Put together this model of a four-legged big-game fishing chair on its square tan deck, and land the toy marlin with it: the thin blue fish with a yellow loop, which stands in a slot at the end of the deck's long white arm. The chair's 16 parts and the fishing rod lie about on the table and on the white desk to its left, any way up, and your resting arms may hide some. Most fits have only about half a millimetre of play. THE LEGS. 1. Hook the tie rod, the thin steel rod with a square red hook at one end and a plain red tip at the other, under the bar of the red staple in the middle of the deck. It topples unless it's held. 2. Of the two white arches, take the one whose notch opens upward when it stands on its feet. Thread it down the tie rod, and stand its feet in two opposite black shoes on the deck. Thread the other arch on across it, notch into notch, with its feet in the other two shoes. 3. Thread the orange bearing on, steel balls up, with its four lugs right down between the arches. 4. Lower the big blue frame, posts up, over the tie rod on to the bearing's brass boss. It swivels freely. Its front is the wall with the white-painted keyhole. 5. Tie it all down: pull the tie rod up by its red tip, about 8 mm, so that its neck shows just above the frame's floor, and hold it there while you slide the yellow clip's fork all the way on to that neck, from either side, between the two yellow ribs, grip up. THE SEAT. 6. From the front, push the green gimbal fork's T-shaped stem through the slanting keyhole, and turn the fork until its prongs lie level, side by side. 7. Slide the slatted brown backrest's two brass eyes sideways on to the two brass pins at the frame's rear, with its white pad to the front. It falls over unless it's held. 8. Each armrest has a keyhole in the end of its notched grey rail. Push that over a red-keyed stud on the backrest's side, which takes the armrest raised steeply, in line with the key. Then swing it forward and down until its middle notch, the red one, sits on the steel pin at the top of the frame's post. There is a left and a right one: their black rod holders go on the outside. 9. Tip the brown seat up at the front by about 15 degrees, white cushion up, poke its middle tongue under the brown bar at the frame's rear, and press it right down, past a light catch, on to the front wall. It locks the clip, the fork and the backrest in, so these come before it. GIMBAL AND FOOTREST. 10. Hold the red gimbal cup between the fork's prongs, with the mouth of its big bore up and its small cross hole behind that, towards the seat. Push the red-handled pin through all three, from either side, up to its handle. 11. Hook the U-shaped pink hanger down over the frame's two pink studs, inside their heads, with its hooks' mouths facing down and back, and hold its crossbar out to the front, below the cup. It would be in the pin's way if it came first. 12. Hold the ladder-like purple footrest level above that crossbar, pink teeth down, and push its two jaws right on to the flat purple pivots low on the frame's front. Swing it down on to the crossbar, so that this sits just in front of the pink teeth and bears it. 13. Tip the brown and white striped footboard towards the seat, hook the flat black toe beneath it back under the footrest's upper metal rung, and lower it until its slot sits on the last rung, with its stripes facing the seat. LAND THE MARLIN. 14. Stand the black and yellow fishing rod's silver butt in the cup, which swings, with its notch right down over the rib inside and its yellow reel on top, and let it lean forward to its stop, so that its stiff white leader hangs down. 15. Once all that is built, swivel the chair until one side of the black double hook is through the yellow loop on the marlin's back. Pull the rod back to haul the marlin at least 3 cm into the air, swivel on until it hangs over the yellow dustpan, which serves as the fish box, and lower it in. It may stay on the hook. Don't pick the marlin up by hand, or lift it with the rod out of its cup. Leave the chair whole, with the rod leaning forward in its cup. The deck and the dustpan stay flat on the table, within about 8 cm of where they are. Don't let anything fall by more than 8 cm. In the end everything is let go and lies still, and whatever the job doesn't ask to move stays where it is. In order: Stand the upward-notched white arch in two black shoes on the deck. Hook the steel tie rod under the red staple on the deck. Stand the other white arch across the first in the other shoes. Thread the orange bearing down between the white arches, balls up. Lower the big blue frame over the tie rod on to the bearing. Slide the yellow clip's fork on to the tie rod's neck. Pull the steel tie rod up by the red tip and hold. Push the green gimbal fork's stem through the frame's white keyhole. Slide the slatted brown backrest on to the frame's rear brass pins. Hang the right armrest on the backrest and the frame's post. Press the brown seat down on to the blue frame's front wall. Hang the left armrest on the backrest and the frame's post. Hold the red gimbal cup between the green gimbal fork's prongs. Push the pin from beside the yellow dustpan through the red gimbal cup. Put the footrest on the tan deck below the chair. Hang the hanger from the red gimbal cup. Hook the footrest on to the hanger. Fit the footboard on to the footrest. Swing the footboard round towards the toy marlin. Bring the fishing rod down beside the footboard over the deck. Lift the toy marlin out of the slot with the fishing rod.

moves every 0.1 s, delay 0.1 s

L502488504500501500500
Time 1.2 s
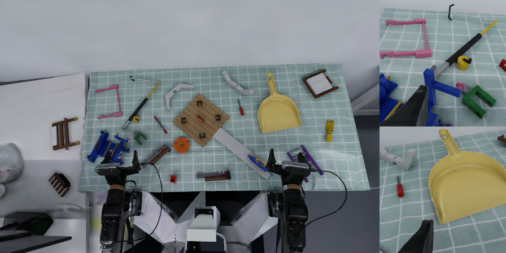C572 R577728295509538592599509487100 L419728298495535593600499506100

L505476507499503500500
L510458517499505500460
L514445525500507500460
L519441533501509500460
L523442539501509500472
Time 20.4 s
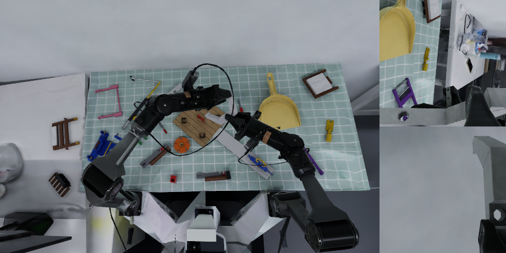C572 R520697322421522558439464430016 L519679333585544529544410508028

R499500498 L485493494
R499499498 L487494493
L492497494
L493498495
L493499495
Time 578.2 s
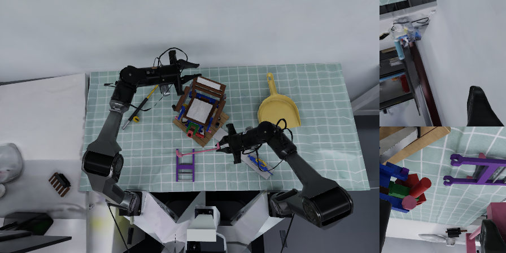C572 R512726298432573496512506401014 L497677356590534528482470594025

R494504501481515505490 L485489487502501501500
R495503501482514504490 L488491473504504504540
R496502501484513504490 L496496461505506508540
R497501502487511503490 L502502460505507509540
R497502502487510503490 L509513459503508511540
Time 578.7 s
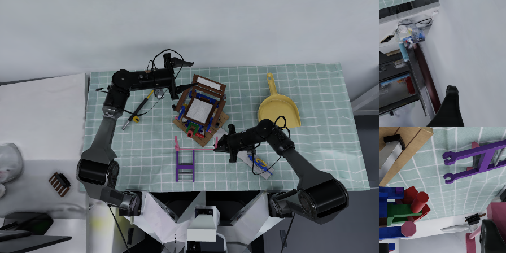C572 R510727299427568493494483402014 L493673347589537527487464593072

R497502502487510503490 L512521460502509513527
R497502501487509503490 L514526461502510514510
R497502501487510503490 L512529462502510514500
R497502502486510503490 L511532462502510514500
R498502502487510503490 L510531465502510514500
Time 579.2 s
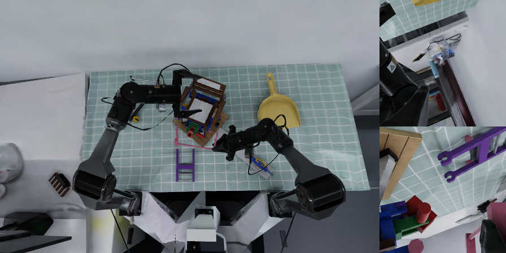C572 R508728299423563491482465408014 L498681332584551516506461592098

R498502502487509502490 L508531466503510514500
R498502502488509502490 L506532466503510514500
R498501502489507502490 L504529470503509513500
R499501502490507502490 L502530471504510513500
R499501502490507502490 L501531470505510514500
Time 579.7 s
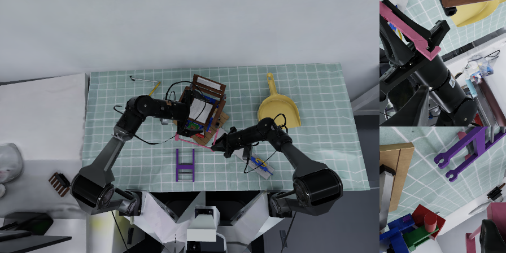C572 R508729300421560491473452416014 L501692320576564506524462589098

R499501502492506502490 L500527474505509512500
R499501501492506502490 L498528474506510513500
R499501501491506502490 L497530473506511513500
R499500501493504502490 L497525477505510511500
R499500500496502501490 L495526476506511512500
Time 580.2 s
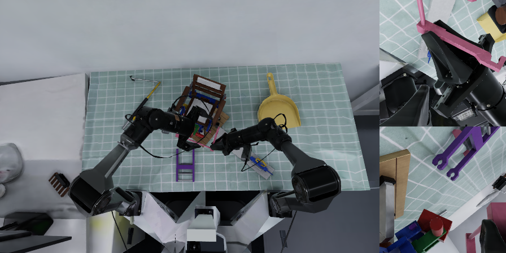C572 R507730301418557491467441426014 L500704307563577499545464582098

L493528474507512513500
L494523479506510510500
L492524479507511511500
L491526478509513512500
L488530474510516514500
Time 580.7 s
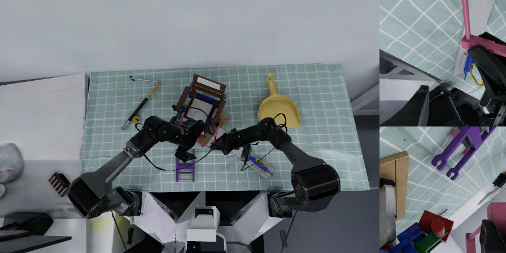C572 R507730301418557491467441427014 L498713298550586496563467571098

L486531475510517515500
L485529477511517514500
L484528479511517514500
L484526481511518513500
L484525482511518513500
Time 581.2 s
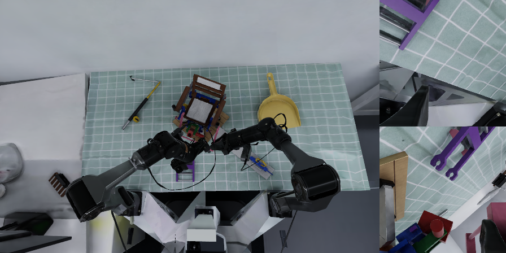C572 R507730301418557491467440427014 L493723288533594497581473552098

L484524484512519512500
L484523486512519512500
L485523489512519512500
L486522490511519512500
L487524491511519512500
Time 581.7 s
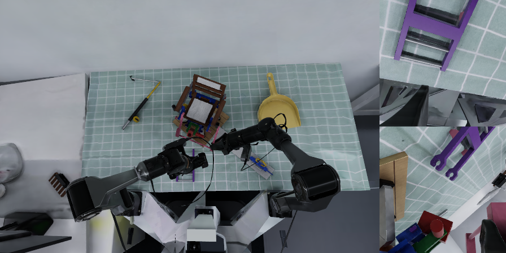C572 R507730301418557491467440427014 L486732282516599504595483527098

L488527493510520513500
L491533496508517512500
L494535498506513510500
L496533499505510508500
L497526499504508506500
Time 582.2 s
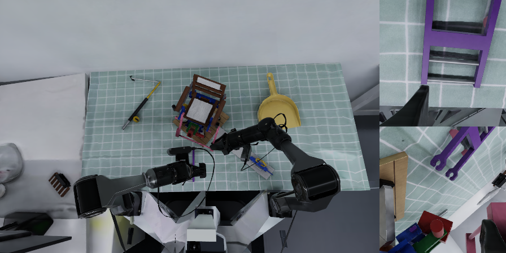C572 R507730301418557491467440427014 L483744279503599512600497504098

L498522500502505504500
L498519500501503502500
L498517500
L497516500
L497515500
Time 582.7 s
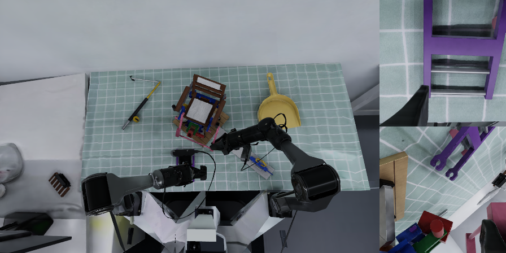C572 R507730301418557491467440427014 L483749279501599513600499500098

L497514500
L497514500
L496512500
L496509500
L496507500
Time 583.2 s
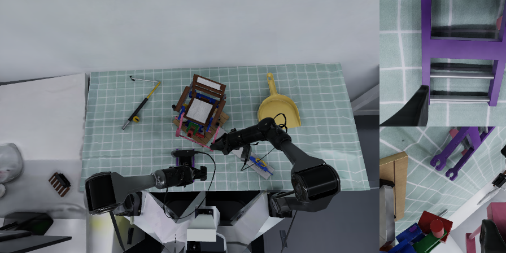C572 R507730301418557491467440427014 L483753279501599513600499500098

L496505500
L496505500
L497504500
L498503500
hold
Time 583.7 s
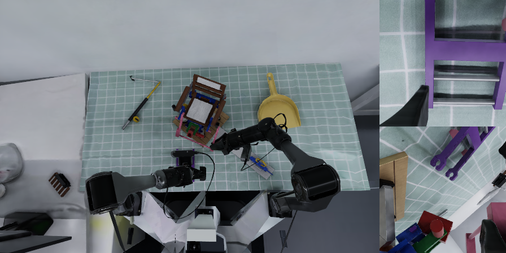C572 R507730301418557491467440427014 L482754279500599514600500500098

hold
hold
hold
L495507502500501501500
L491512503
L489514504
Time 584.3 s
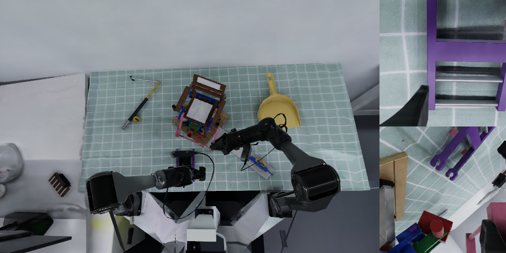C572 R507730301418557491467440427014 L481756279499599514600501499098

L493514505
L496512504
L499511503
L499510503
L499509503
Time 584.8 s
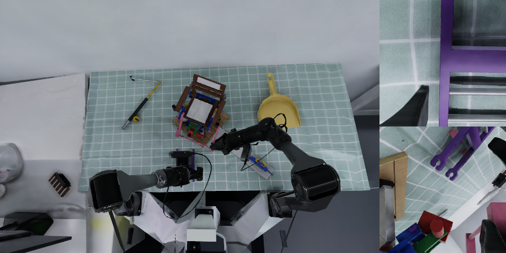C572 R507730301418557491467440427014 L479761280499599514600501498098

L499509503
L499509502
L499507502
L499504502500500499460
L499501502500500499460
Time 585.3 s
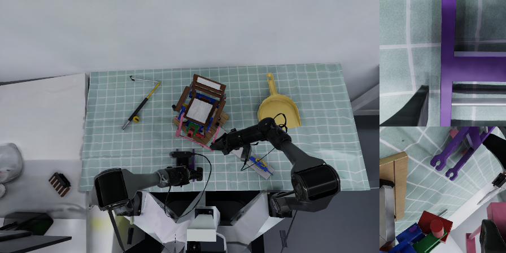C572 R507730301418557491467440427014 L479764280500599514600501498084

L499500502500500500460
L499500502500500500460
L499500502500499500460
L499500502500499500460
hold
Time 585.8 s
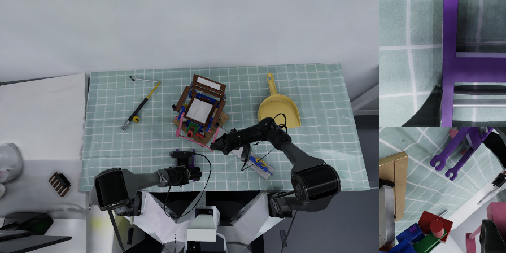C572 R507730301418557491467440427014 L479764281500599514600500498079

hold
hold
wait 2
R500495501503498500490 L499490501
R500490502506496499490 L498481503501500501490
R500482504512493499490 L494466505500503502490
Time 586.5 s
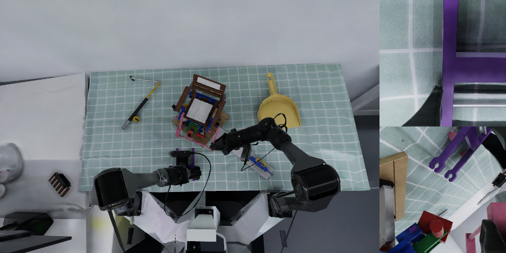C572 R507730301418557491467440427014 L478764281500599514600501498079

R500475506516491498490 L492454506500505502490
R500469505520489498490 L484448506497510502490
R501466504522488497490 L477448504495514503490
R501463503523489497490 L472454500493518503490
R501461503524490498490 L471460497492520502490
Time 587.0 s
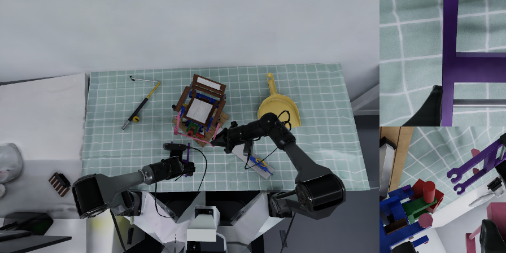C572 R508719304421560495476461411014 L470746285497599511599505485079

R498459501521495503490 L474468495492519500490
R495458499519499507490 L477473494492518499490
R492472499510505511490 L483479494494516498490
R490485501502509514490 L487482494495515497490
R491501504494513514490 L494487495497510497490
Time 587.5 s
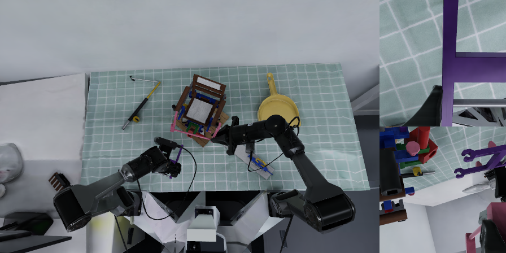C572 R506707303415553505478473406014 L459737284497600502592503462079

R493509506491514512490 L499490496498505498490
R495515508489515509490 L502493497
R496520509488515507490 L504494498
R495531506486512504490 L504494498
R492539503484510501490 L504494499
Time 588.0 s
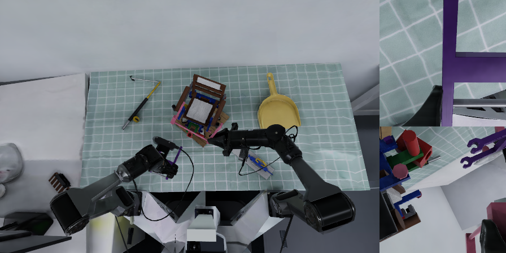C572 R504712304411543513467455417014 L458736283497600500591502458079

R493532501488506499490 L504494499
R490532495491501496490 L503496499
R486533490492496494490 L501498500
R484537486492494493490
R485537486494491492490
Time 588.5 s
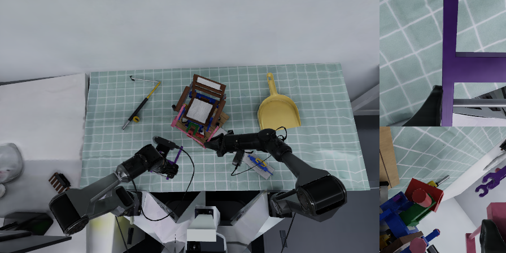C572 R500727301412548507462440429014 L459735283499600500591501458079

R487533489496491493490
R489528491498491494490
R491523494500491494490
R493515496502493496490
R497512501502494497490
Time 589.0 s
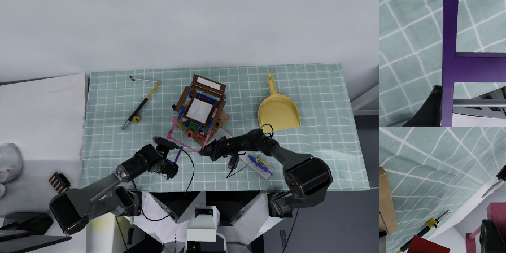C572 R496738297416554494464437431014 L459735283499600500591501458079

R499510505503496498490
R500510506503496498490
R500509506503496499490
R501508507502497499490
R501508507502497499490
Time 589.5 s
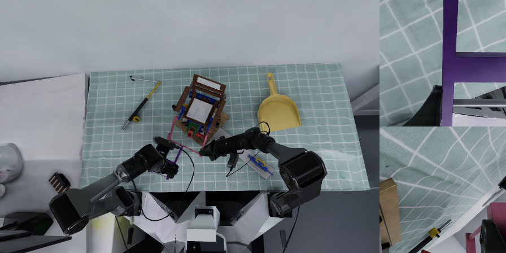C572 R496742298417556492465438430014 L459735283499600500591501458079

R501507506502497499490
R500505504502496500490
R500502503502497500490
R500500501503497500490
R499500501503497500490
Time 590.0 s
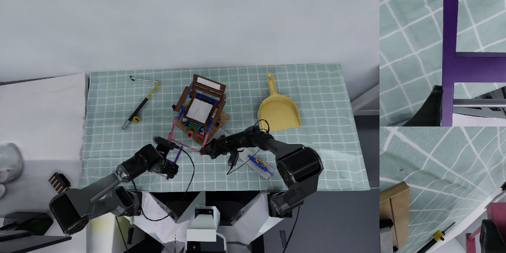C572 R496744300418556491465438430014 L459735283499600500591501458079

R499500501503497500490
R500501503503497500490
R502502506503497500490
R502502506502498500490
R502502506502498500490
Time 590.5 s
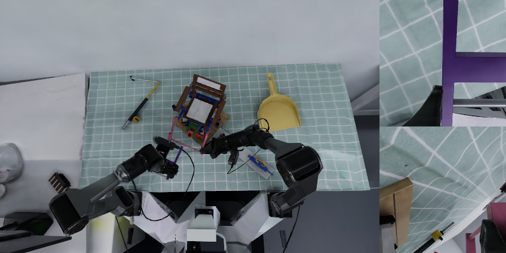C572 R497744301418556491467440427014 L459735283499600500591501458079

R502502507502498500490
R502502506
R502501503
R501501501
hold
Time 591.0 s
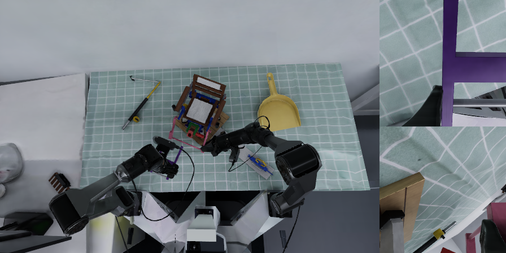C572 R498745303418556491467441426014 L459735283499600500591501458079

hold
hold
R500501500500500499490
hold
hold
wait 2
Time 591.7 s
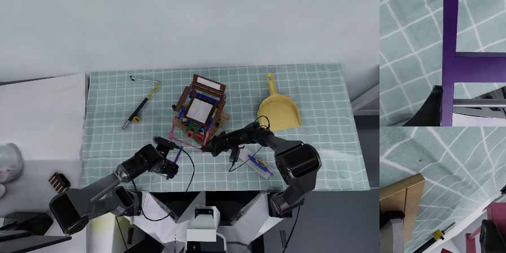C572 R498745303418556490468441426014 L459735283499600500591501458079

hold
R500501500499502499490
hold
hold
hold
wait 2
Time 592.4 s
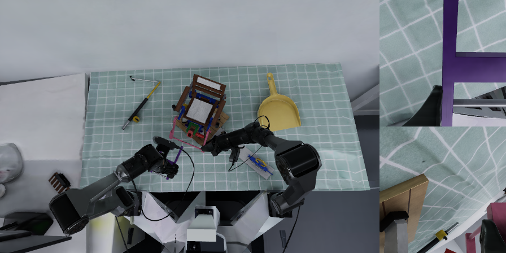C572 R498746303419557491466441427014 L459735283499600500591501458079

hold
hold
R500500500
R501500501
hold
hold
R501501501
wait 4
R500501501
hold
hold
R500501502
R501501501
hold
R501500501
hold
R500500500
R500501501
R500501502
R500501502
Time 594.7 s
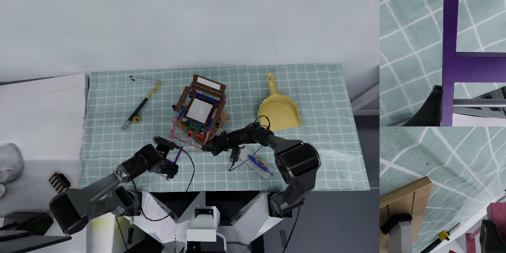C572 R499746304419557491466440427014 L459735283499600500591501458079

R500500502
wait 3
R500500501
R500501501
R500502501
R500503501
R501503502
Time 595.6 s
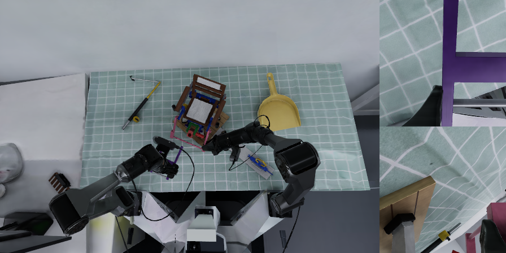C572 R499747304418557491466441427014 L459735283499600500591501458079

R501503502
R501503502
R501503503
R501503502
R501502501
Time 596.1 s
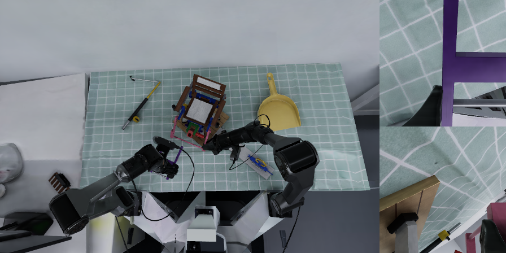C572 R499747305418557491467441426014 L459735283499600500591501458079

R500501501
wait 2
R500500499
R499499498
R499497497
R498496496
R498497497
R499499498
R499499498
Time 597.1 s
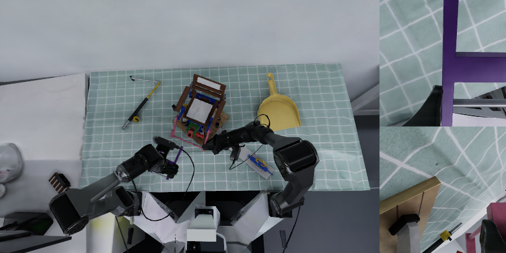C572 R499747305418557491466440427014 L459735283499600500591501458079

R499498499
R500498499
hold
R500499499
R501500498
R500500498
R500501499
hold
R499501500
hold
R499500501
R500501501
R501502502
R501502502
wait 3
L507505503
R500501500 L514510506499501499490
L523517512499501498490
L530522516499501497490
L525518514
L522516514
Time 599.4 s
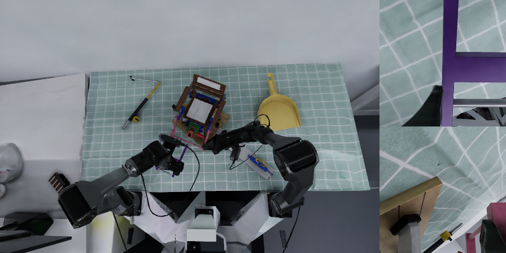C572 R499748305418557491466441427014 L466740287500600499591499458079

L520514514
L519513515500501498490
L517512513
L512508509
L509506509
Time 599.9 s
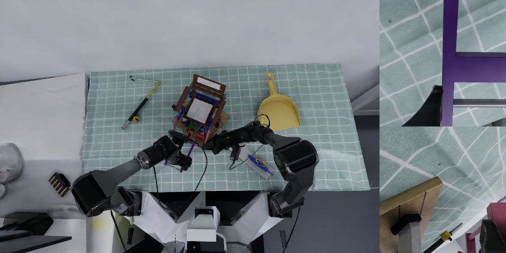C572 R499748305418557491466441427014 L472744291502600498590498457079

L506505509
L506504510
L506504509
L506504509
L506504509
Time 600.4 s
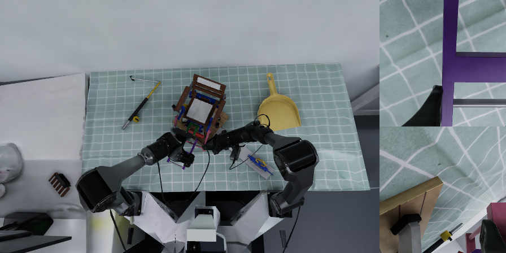C572 R499748305418557491466441427014 L474745294502600498590498457079

L505504508
L504504505
L502503503
L502503502
L502503502
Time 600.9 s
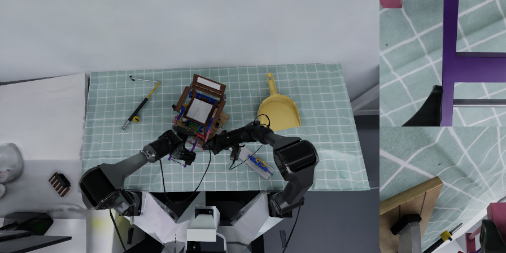C572 R499748305418557491466441427014 L475745296502600498590498457079

L502503501
L501502501
hold
hold
hold
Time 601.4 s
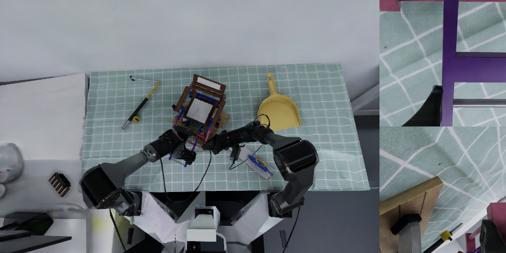C572 R499748305418557491466441427014 L475746297502600498590497457079

hold
L501500502
L503499505500500502490
L503499505
L502499505499500503490
L500499505499500504490
L498499504499500504490
L497499502500500504490
